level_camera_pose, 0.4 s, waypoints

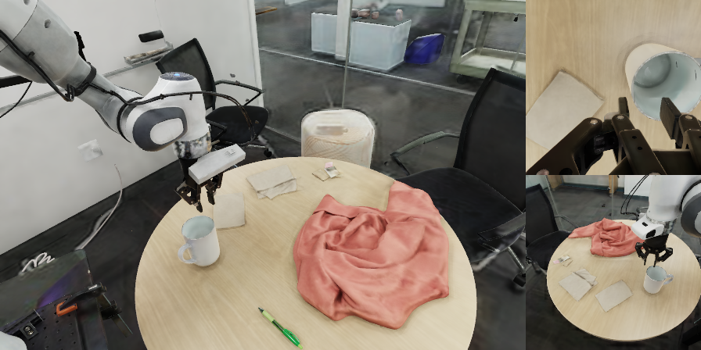R -201 565 641, -2 100 -2, -72 -2 -69, 36. Camera 745, -5 60 80, 100 9 0
R450641410498600498428498431036

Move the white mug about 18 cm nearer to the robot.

R451643410497600498427497431036
